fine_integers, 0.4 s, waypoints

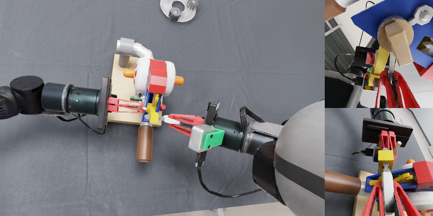R 285 41 223, 41 81 -42, 82 -12 56, 9. L 320 112 207, -18 -97 13, 92 -12 38, 3. Camera 153 198 700, 31 -25 -92, -10 -97 24
28539,4108,22279,-15624,-19045,-15388,864,32040,11238,20706,13483,7356,-11067,288

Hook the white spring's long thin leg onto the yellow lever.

28640,4466,22281,-15620,-19048,-15358,0,32040,11238,20706,13488,7341,-11077,0
